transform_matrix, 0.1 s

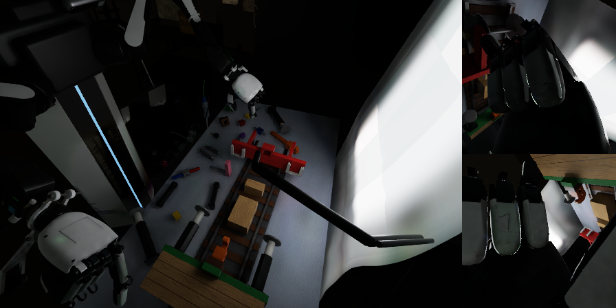R 357 -358 230, 20 1 -98, -97 -12 -20, 95, tips 35 127 69, 35 6 77, 23 74 8, 39 72 -5, 53 72 -17. L 323 340 168, -7 -27 -96, 100 -8 -5, 62, tips 28 -115 74, 29 -28 78, 20 -74 9, 32 -73 -5, 47 -73 -20. Camera 619 -317 679, -32 60 -73, 88 47 0
right matrix: 0.118 -0.973 0.197 0.357 -0.993 -0.119 0.007 -0.358 0.016 -0.196 -0.980 0.230; gripper: 0.095; thumb: 0.035 0.127 0.069; index: 0.035 0.006 0.077; middle: 0.023 0.074 0.008; ring: 0.039 0.072 -0.005; little: 0.053 0.072 -0.017
left matrix: 0.066 0.995 -0.074 0.323 0.959 -0.084 -0.272 0.340 -0.277 -0.053 -0.959 0.168; gripper: 0.062; thumb: 0.028 -0.115 0.074; index: 0.029 -0.028 0.078; middle: 0.020 -0.074 0.009; ring: 0.032 -0.073 -0.005; little: 0.047 -0.073 -0.020

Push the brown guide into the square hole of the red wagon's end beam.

right matrix: 0.119 -0.973 0.197 0.357 -0.993 -0.119 0.007 -0.358 0.016 -0.196 -0.980 0.230
left matrix: 0.093 0.979 -0.180 0.309 0.937 -0.147 -0.316 0.319 -0.336 -0.140 -0.931 0.151; gripper: 0.059
